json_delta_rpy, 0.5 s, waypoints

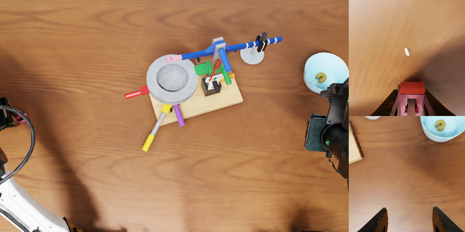R 267 -270 199, 56 -4 -82, -8 -100 0, 38. L 331 473 17, 9 -24 -97, 92 38 0, 20. Camera 35 35 898, 33 1 -94, 1 -100 0

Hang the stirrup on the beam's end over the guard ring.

{"right": {"position": {"x": 0.0, "y": 0.1, "z": 0.0}, "grip": 0.41}, "left": {"position": {"x": 6.8, "y": -9.2, "z": 35.3}, "rotation": {"roll": 0.6, "pitch": -4.1, "yaw": -6.5}, "grip": 0.00}}
